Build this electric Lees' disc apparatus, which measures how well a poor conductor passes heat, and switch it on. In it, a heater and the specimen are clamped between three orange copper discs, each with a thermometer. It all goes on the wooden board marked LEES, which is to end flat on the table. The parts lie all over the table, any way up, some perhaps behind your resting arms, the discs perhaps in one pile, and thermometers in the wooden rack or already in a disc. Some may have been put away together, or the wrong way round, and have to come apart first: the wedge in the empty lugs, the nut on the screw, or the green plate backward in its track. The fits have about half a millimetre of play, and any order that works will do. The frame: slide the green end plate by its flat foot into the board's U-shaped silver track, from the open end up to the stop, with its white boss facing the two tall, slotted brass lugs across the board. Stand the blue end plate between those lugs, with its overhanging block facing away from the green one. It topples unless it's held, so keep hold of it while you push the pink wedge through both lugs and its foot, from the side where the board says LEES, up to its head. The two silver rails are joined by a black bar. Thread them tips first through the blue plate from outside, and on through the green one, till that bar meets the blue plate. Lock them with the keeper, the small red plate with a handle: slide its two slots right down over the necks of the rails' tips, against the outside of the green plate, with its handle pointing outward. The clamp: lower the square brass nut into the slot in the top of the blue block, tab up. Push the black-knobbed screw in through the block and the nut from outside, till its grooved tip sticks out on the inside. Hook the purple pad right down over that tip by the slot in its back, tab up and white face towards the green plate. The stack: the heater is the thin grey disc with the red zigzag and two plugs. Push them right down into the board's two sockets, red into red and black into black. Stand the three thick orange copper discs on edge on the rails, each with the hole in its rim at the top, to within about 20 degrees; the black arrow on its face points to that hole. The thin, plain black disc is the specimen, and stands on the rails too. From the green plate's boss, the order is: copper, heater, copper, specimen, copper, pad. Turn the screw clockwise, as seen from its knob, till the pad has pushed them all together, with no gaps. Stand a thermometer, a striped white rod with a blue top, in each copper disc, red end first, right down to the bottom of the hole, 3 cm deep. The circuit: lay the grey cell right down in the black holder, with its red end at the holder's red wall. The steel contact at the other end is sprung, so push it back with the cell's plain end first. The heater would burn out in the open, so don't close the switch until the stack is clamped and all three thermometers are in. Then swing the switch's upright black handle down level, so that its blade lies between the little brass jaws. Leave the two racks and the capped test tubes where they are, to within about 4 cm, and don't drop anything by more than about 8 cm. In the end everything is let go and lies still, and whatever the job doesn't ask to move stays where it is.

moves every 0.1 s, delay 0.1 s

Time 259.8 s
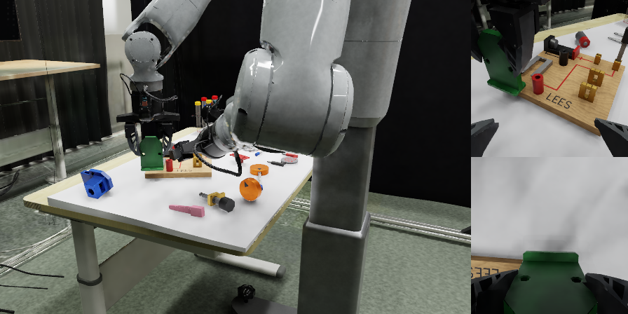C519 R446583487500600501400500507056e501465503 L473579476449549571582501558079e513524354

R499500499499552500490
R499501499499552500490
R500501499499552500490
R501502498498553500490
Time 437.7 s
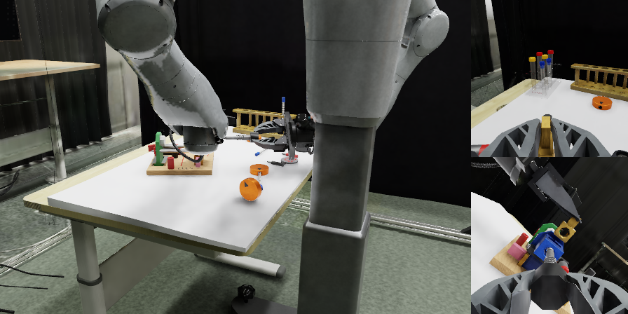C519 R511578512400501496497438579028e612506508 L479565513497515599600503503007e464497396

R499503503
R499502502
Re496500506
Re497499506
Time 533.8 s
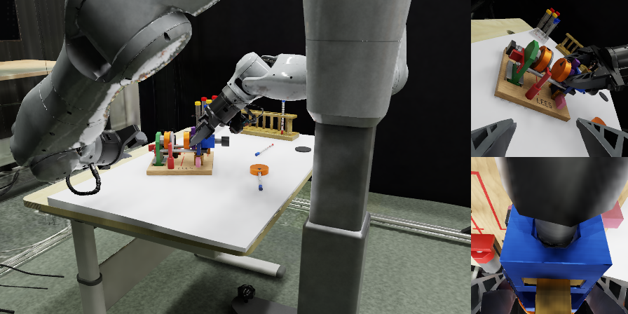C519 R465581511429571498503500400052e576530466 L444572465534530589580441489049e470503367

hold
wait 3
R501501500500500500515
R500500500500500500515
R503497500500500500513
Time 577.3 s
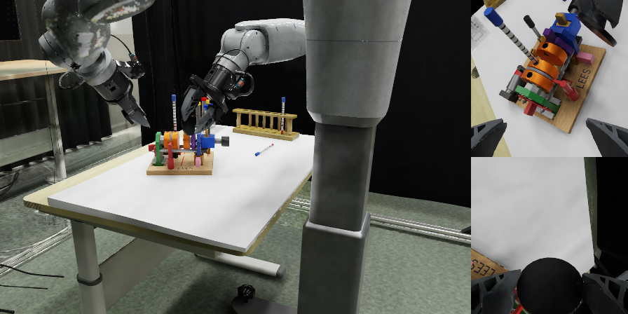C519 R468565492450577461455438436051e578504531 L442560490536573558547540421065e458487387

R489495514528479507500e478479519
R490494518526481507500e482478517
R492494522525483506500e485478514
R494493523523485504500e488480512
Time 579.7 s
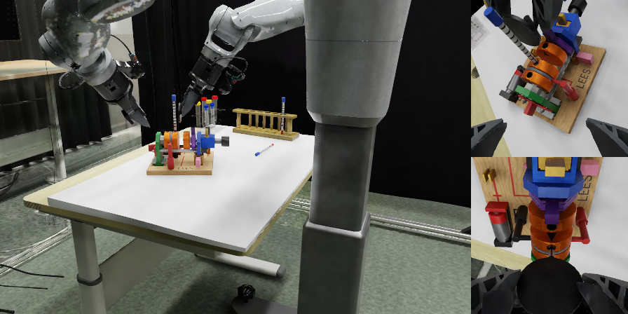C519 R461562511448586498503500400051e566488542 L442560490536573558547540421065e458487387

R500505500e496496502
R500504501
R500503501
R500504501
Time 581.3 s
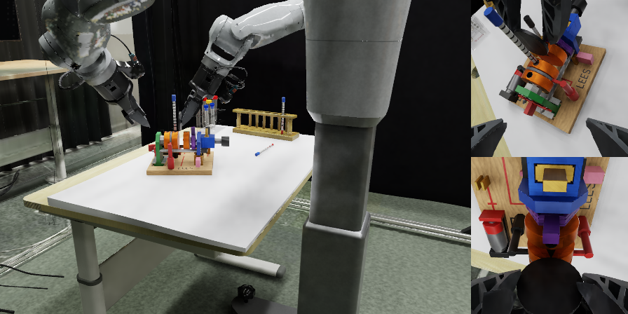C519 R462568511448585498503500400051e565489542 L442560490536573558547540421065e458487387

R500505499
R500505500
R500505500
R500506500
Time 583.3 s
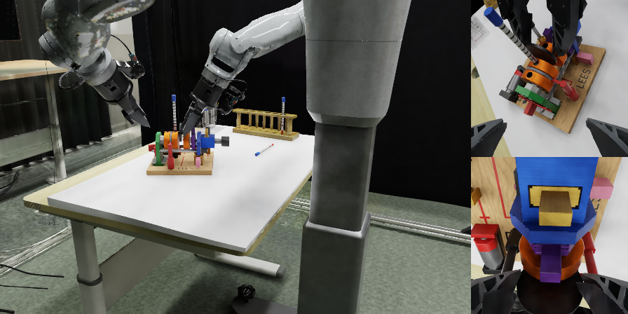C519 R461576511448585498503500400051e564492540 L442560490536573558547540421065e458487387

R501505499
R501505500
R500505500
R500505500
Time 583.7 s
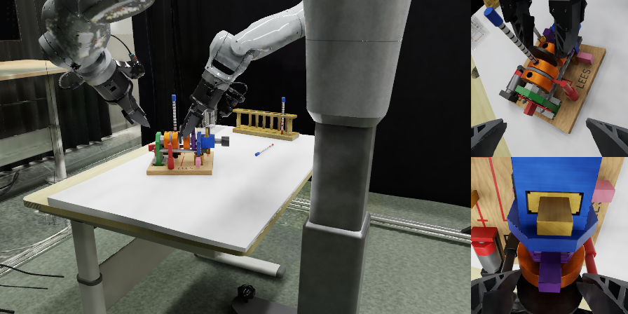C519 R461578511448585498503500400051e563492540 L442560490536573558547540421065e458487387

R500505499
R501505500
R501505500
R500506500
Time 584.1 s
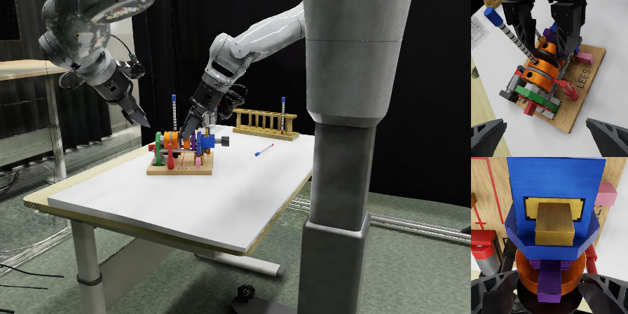C519 R461579511448585498503500400051e563493540 L442560490536573558547540421065e458487387

R500506500
R501504500
R501504500
R500505500
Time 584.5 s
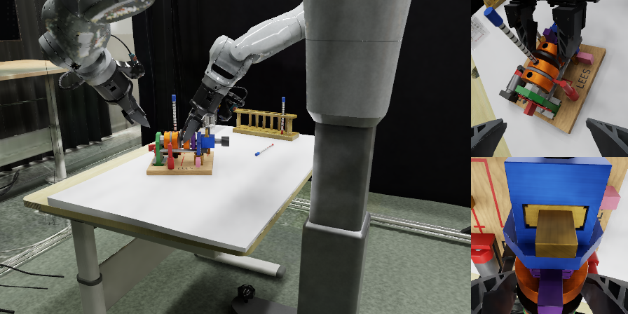C519 R461580511448585498503500400051e563493539 L442560490536573558547540421065e458487387

R500505500
R500505500
R501504499
R501503499
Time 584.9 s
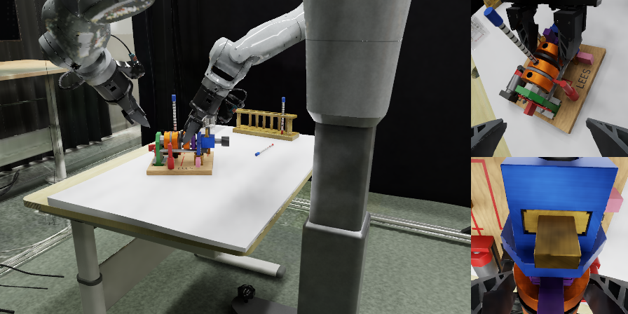C519 R461581511448585498503500400051e562494539 L442560490536573558547540421065e458487387

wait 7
R501500500
R500500499
R500500499500500500515
R500500499500500500515
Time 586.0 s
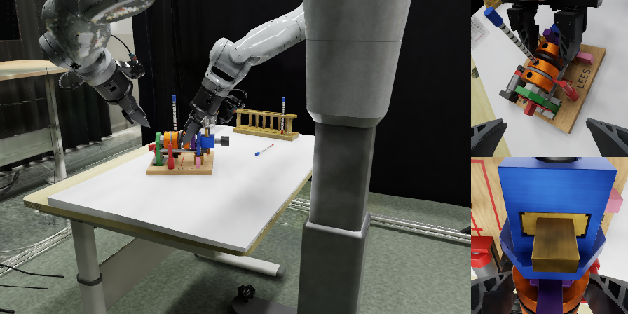C519 R461581511448585498503500400055e562494539 L442560490536573558547540421065e458487387

R501500500500500500510
hold
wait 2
R502496500
R504492500
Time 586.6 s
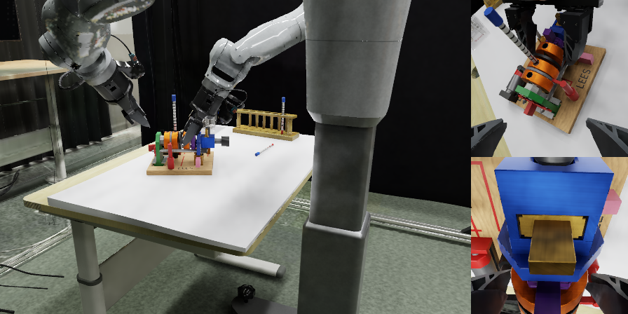C519 R462581511448585498503500400065e563493539 L442560490536573558547540421065e458487387

R506489501
R507486501
R509482501
R510479501
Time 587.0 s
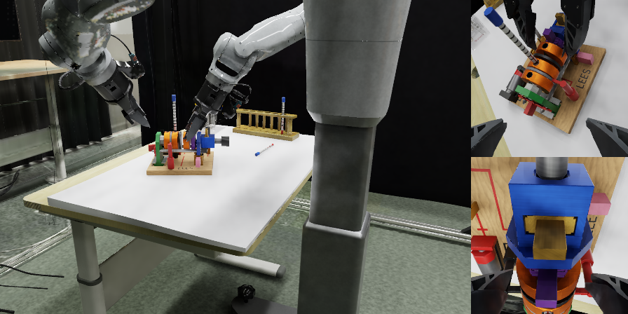C519 R465576510448586498503500400065e566490541 L442560490536573558547540421065e458487387

R506466502
R501454502
R496446501
R496446501
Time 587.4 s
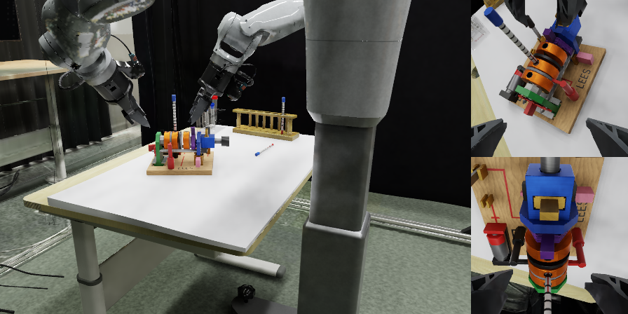C519 R468559510449586498503499400065e570484544 L442560490536573558547540421065e458487387

R496466501
R496486502
hold
hold
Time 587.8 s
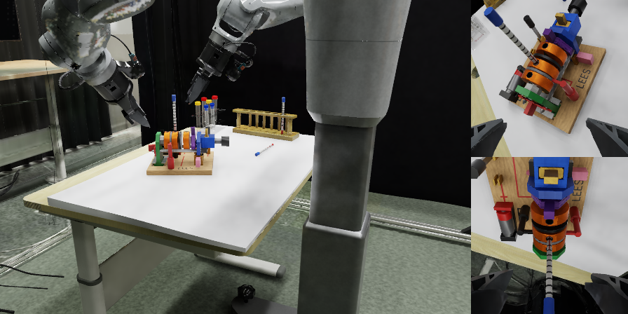C519 R467553511448585498503500400065e571482544 L442560490536573558547540421065e458487387

R500501498498500500500e500501500
R501506490494500499500e501505498
R501513479488501499500e501511496
R502519467481501498500e501516494
R504523459475502498500e503521492
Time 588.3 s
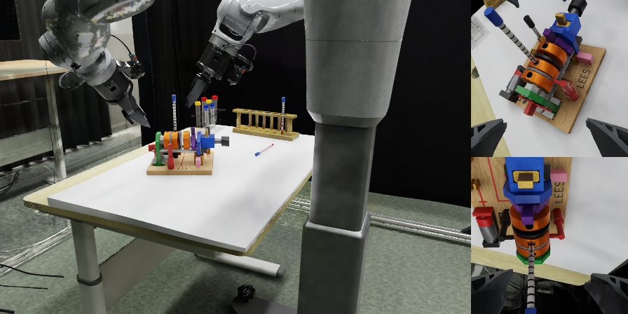C519 R467557502449585484503483401065e572486543 L442560490536573558547540421065e458487387

R503522455471504498500e506526488
R504520452467506498500e509529485
R504516455464509500500e514531482
R505514462463512500500e519532478
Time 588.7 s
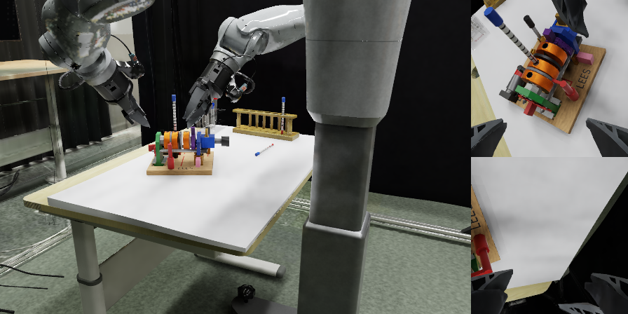C519 R468563481446566448495435424065e577497536 L442560490536573558547540421065e458487387

R506511473463515501500e524531474
R506509487464519503500e529529471
R511512503466522503500e533525469
R518516518469525503500e536520467
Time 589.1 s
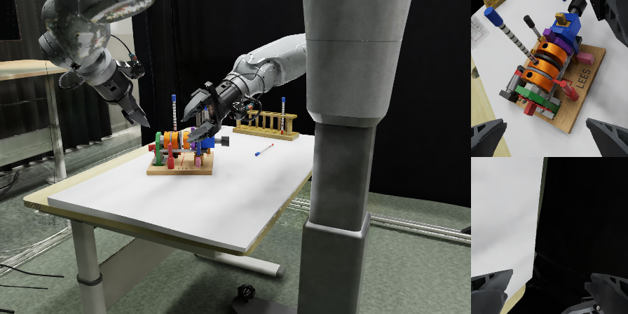C519 R469564476430535438487408463065e586506527 L442560490536573558547540421065e458487387

R526519532473527504500e539515466
R536523542478528504500e540509465
R546527548483528502500e539504466
R554527549487527501500e537498468
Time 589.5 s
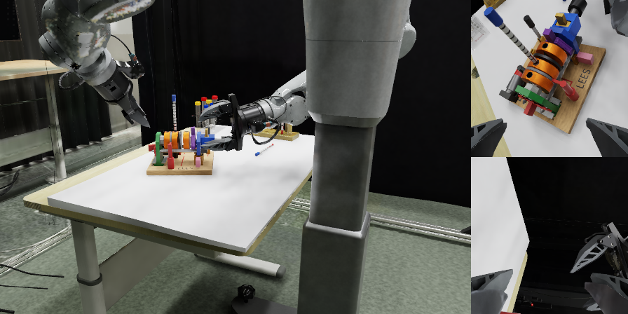C519 R481571492408511462488401500065e600511514 L442560490536573558547540421065e458487387

R558525546492525501500e533495471
R558522541495522500500e529493475
R552517533497518499500e523492480
R542512524499513499500e517493485
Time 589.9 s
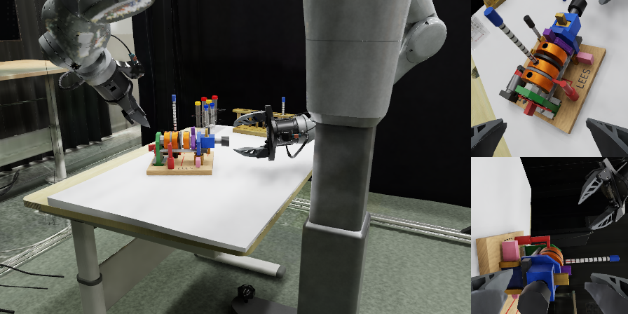C519 R502578508401507491492401512065e611509505 L442560490536573558547540421065e458487387

R526507514500508499500e510496491
R512504507500504500500e504498496
R503501503
hold
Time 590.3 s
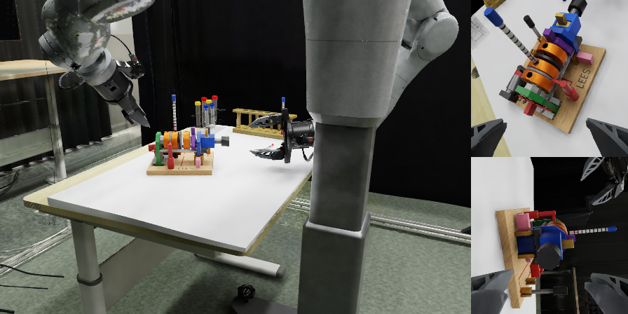C519 R509580512400507497492401512065e615508502 L442560490536573558547540421065e458487387

hold
hold
hold
R494500500500500500477
R488501500500500500477
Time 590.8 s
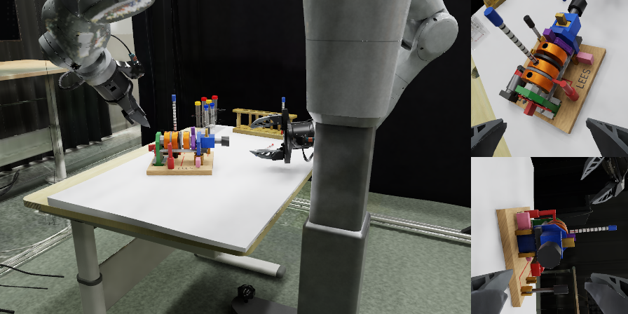C519 R508580512400507497492401512056e614508502 L442560490536573558547540421065e458487387

R485501500500500500486
R489500500
R491500500
R490501499
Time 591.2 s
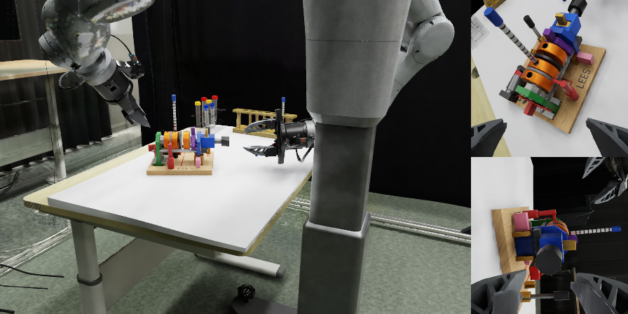C519 R503580512400508497492401512042e612510501 L442560490536573558547540421065e458487387

R489500499
R490501500
R491501500
R492501500
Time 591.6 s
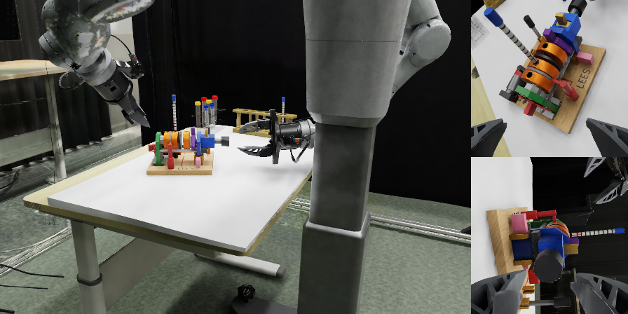C519 R500580512400507498492401513042e610512501 L442560490536573558547540421065e458487387

R493501500
R493501500
R494501500
R495501500
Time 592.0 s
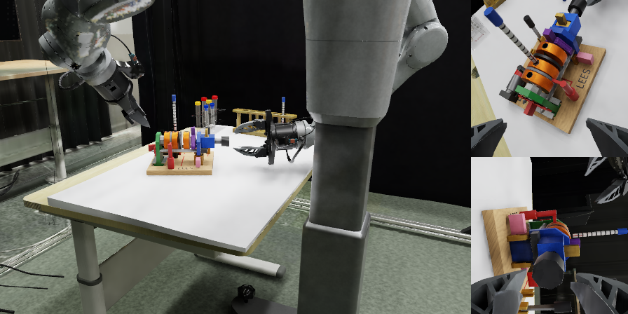C519 R497580512400507498493401513042e609513501 L442560490536573558547540421065e458487387

R496501499
R496500499
R496500499
R496500500
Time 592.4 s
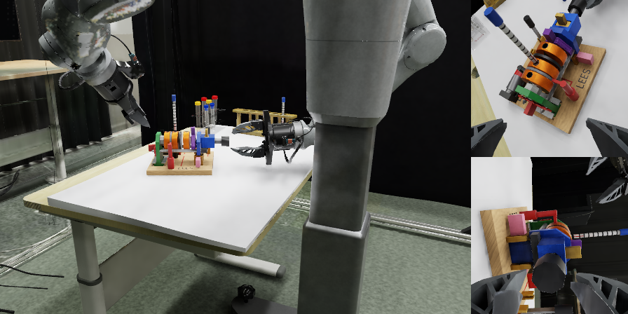C519 R495580512400507498492401513042e608514501 L442560490536573558547540421065e458487387

R496500499
R496501499
R497501500
R497501500
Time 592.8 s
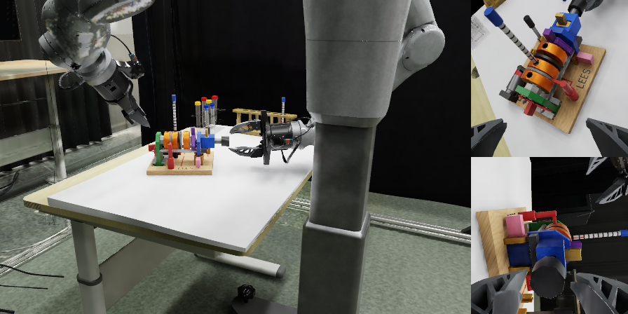C519 R494580512400507498493401513042e607514501 L442560490536573558547540421065e458487387

R497501500
R496501499
R497501500
R497501500
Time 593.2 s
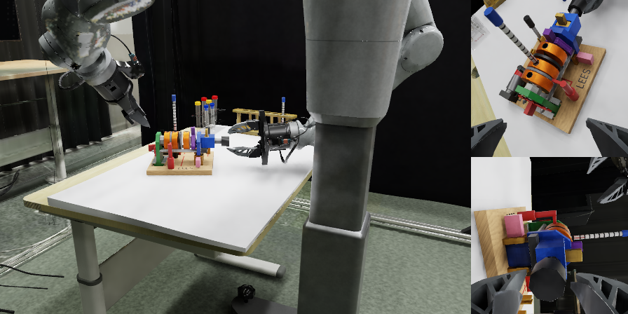C519 R493581512400507498493401513042e607515501 L442560490536573558547540421065e458487387

R497501500
R497501499
hold
hold
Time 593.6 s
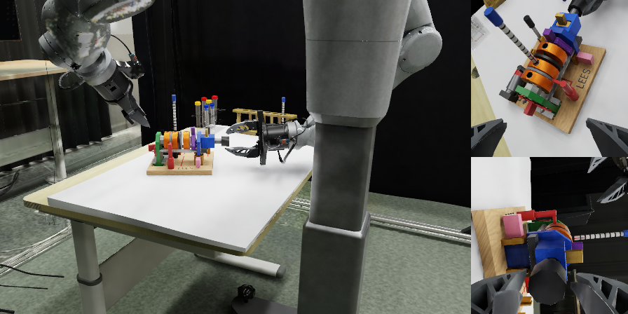C519 R492581512400507498493401513042e606515501 L442560490536573558547540421065e458487387

R500501500500500499460
R500501500500500499460
R500499500500500500472
R500499500500500500472
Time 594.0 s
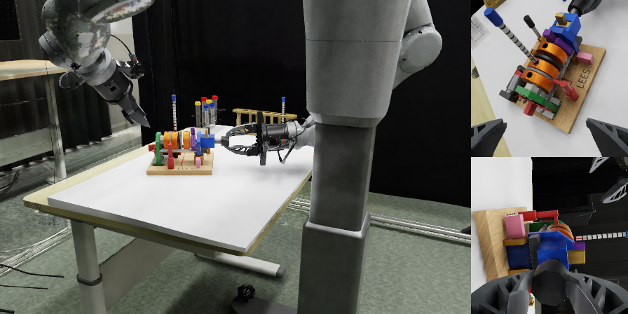C519 R492581512400508498492401513030e606515501 L442560490536573558547540421065e458487387

R500499500500500500472
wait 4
R500499500479501500490
R500500500457503500490
R499500500450504499490
R499500501450504499490
R500500501451504499490
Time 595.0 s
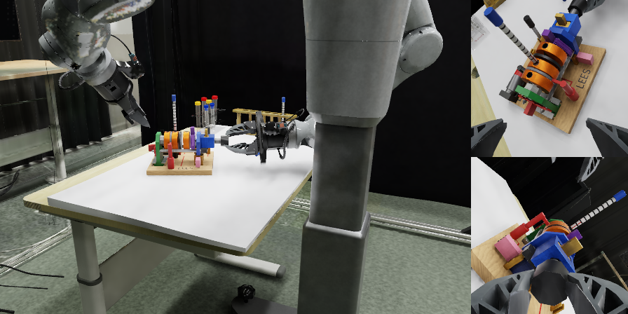C519 R492581511400507498494440580029e606515501 L442560490536573558547540421065e458487387

R500500500451504498490
R499500500450504498490
R499500500448503499490
R499500500444504499490
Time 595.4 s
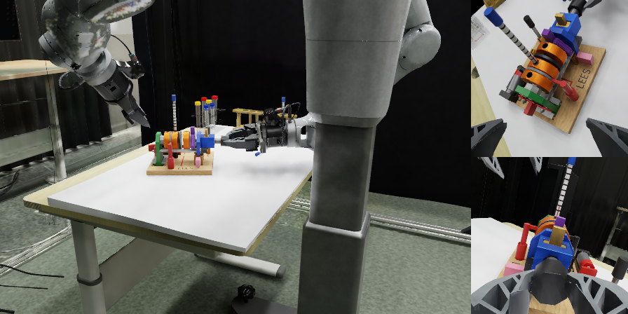C519 R492581511400508498498492600029e606514504 L442560490536573558547540421065e458487387

R498500500440504499490
R498500500437505499490
R498499500433505499490
R499499501433506499490
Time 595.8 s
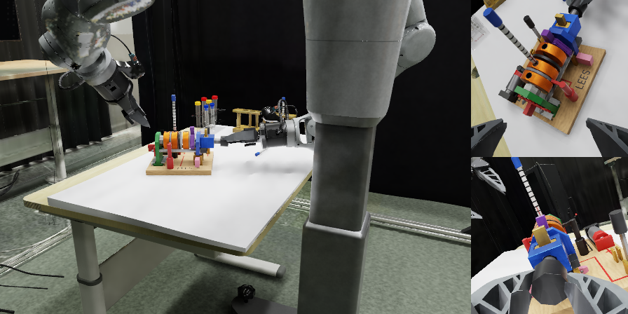C519 R491581511400509497503560580029e605513507 L442560490536573558547540421065e458487387

R500499502436506499490
R500500500500500500490
R500500500500500500490
R500499500484501500490
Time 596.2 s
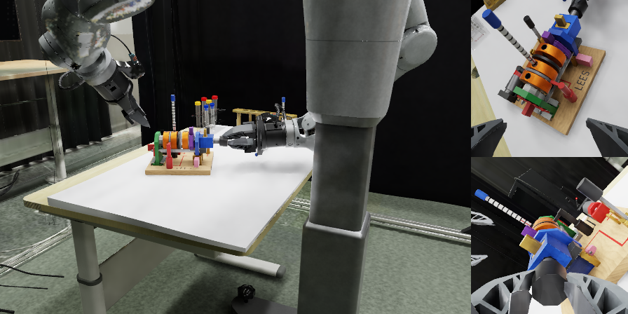C519 R491580511400508497506587548028e605514505 L442560490536573558547540421065e458487387

R500500499492501500490
hold
hold
R500500500492501500490
R500500500484501500490
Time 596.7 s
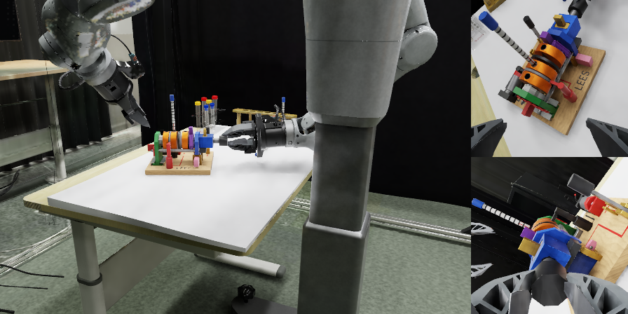C519 R491580511400508497506592538028e605514504 L442560490536573558547540421065e458487387

R500500500500500500490
R500500500500500500490
R500500500496500500490
hold
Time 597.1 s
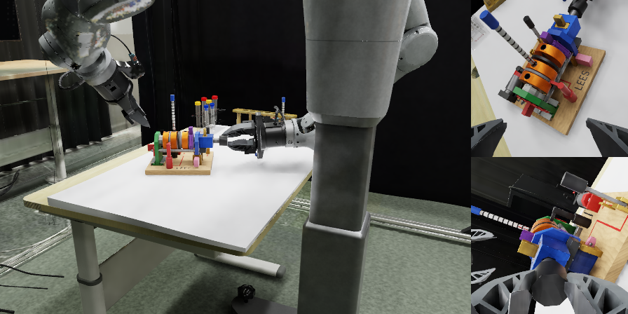C519 R491580511400508497507594532029e605515504 L442560490536573558547540421065e458487387

hold
hold
hold
R500500500505500500490 L501506502501500502483
R500500500511499500490 L502511504502501505483
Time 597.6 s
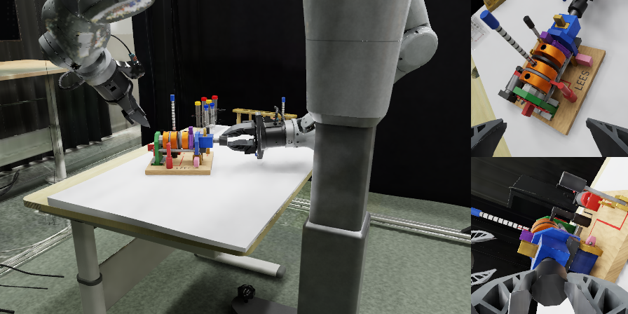C519 R491580511400508497506593537029e605515504 L442561491533573559546542422055e458488387

R500500500514499501490 L506515503502501506489
R499499500514499501490 L506515503502501506500
R499499500510499500490 L504512501501501504500
R499499500509499500490 L503512502501501504483
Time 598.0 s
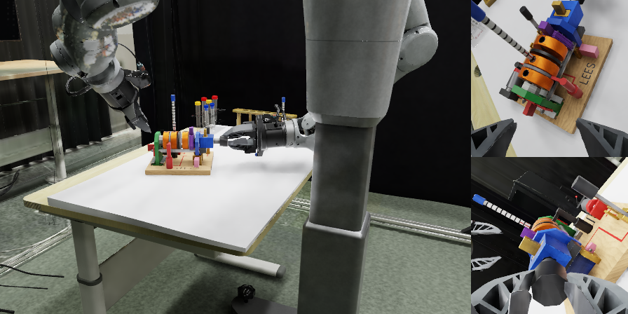C519 R491581511400508497505586551029e605515504 L443566492529574560542547422049e459489387

R499499499510499500490 L503513503502501505483
R499499499511499501490 L506515504502502506490
R500499499511499501490 L506515504502502506500
R500500500511499501490 L506515504502501506500
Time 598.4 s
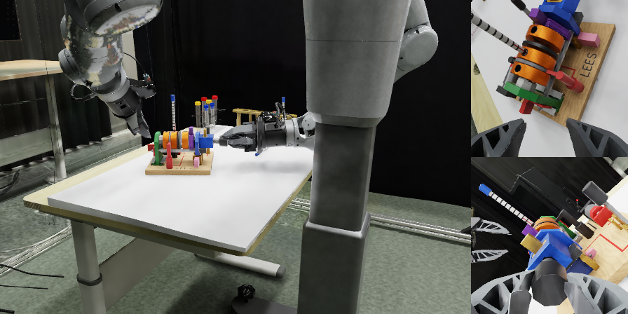C519 R491581511400508497504577563029e605514504 L444571494524574562536553423033e460491387

R499499500508499500490 L505512503501501504500
R499499500504500500490 L506512503501501504482
L504513504502501505482
L506516503502502506489
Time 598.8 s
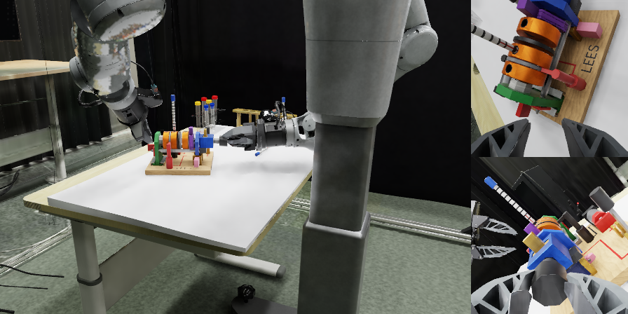C519 R491581511400508497504573569029e605514504 L445576495519574564531557424017e461493387

L505516504502502506500
L505515504502501506500
L504512503501501504500
L505512502501501504485
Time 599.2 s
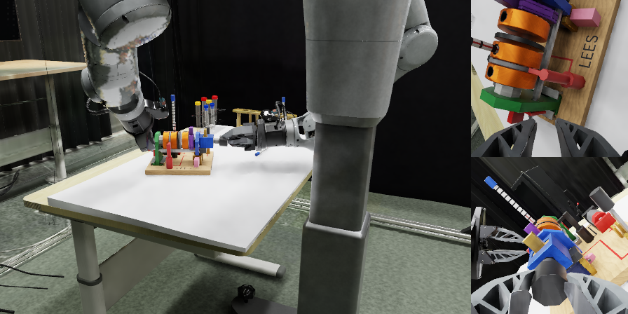C519 R491581511400508497504572569029e605514504 L446581497513574566524562426010e462496388

L503512504502501505485
L505514502501501505495
L504513503501501505500
L503510502501501504500
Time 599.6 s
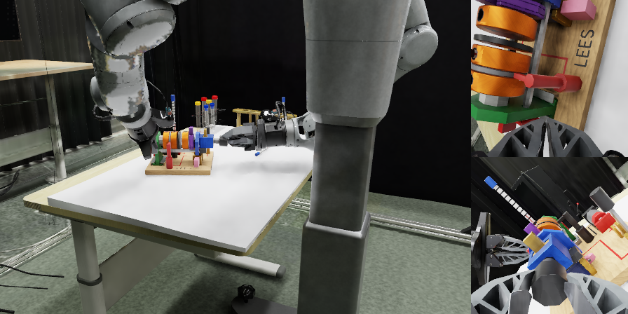C519 R491581511400508497504572569029e605514504 L447585498509573568519565427000e463498389

L502510501
L501510500
L501510500
L501509500500500501500
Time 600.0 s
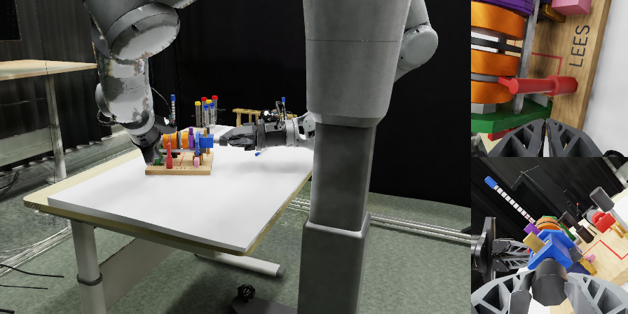C519 R491580511400508497504572569029e605514504 L447589499508573568517566427000e464499390

L501508500
L501507499
L501506499
L501506499
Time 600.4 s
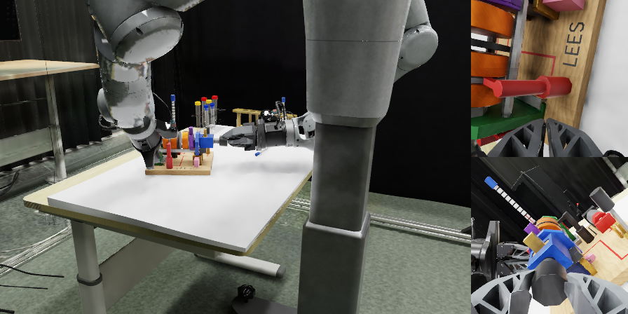C519 R491580511400508497504572569029e605514504 L447591499507573568517566427000e465500391

L501506500
L501505500
L501504500
L501504500
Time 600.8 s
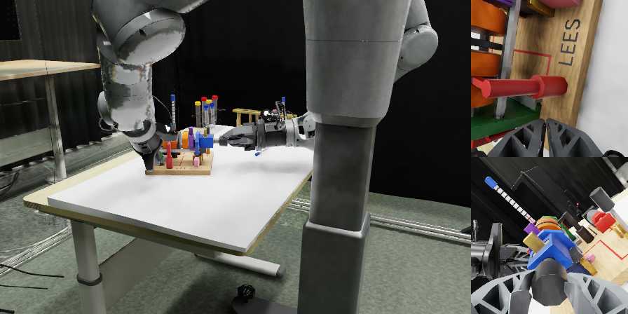C519 R491580511400508497504572569029e605514504 L447593499507573568517566427000e466501392

L501505499
L501505499
L501505499
L501504500
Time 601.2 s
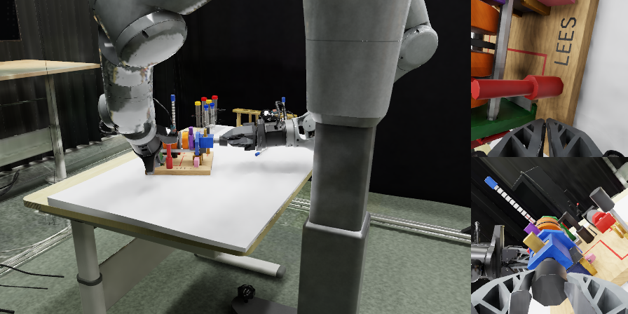C519 R491580511400508497504572569029e605514504 L447594499507573568517566427000e466502393

L501505500
L501504500
L501504499
L500504499
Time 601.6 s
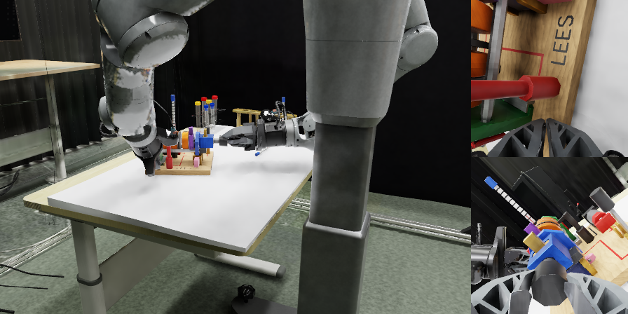C519 R491580511400508497504572569029e605514504 L447595499507573568517566427000e467502393

L501503499
hold
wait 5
L501503500
L501504500
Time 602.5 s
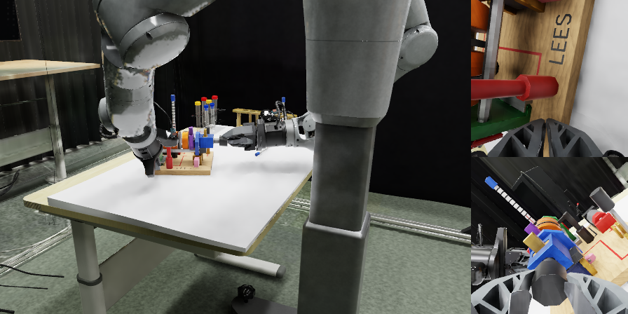C519 R491580511400508497504572569029e605514504 L447596499507573568517567427000e467502394

R499500500 L500504499
R498500500 L501504498
R497500500 L501503498
R497500500 L501503498
